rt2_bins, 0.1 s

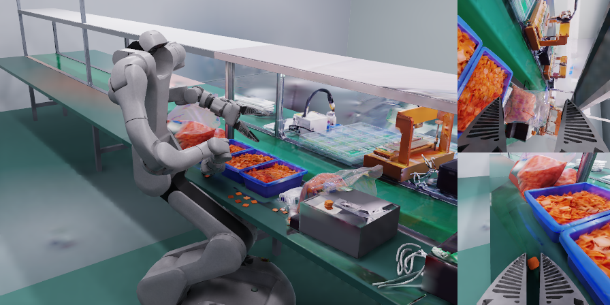R 123 229 18, -45 64 -62, 82 57 0, 23. L 371 246 257, 94 -3 -34, 34 1 94, 119. Camera 908 -1672 869, -32 88 -34, 94 34 0

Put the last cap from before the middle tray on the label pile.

0 128 128 128 128 128 128 186 128 128 128 128 128 128 2
